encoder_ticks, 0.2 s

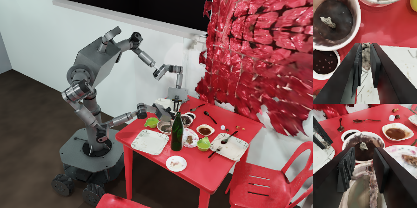R joints 153 -93 -88 -84 21 61 -19, 490 4 105, 58 60 -55, 70 -72 -5, 27. L joints 5 75 -58 -75 -53 94 23, 467 129 76, 1 -36 -93, -99 -14 4, 12. Camera 893 -1480 1259, -28 78 -56, 94 34 0
3787,984,1050,1094,2281,2739,1834,27,2103,2907,1392,1199,1448,3122,2313,12

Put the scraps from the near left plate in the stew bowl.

3668,1002,1123,962,2373,2788,1880,26,1995,2964,1412,1420,1432,3061,2397,0
